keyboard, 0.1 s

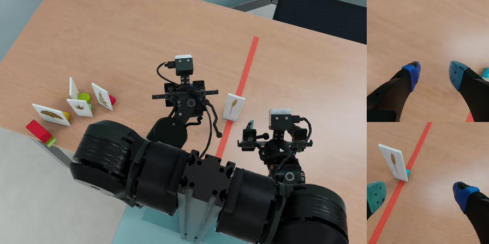R 213 753 324, 5 53 85, 100 -6 -2, 76. L -1 797 450, -8 77 64, 99 2 10, 33. Camera 970, 0 92 40, 100 0 0

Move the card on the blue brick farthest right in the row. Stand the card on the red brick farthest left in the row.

R> a2 w1 x2 L> a7 f1 w1 q1 x1
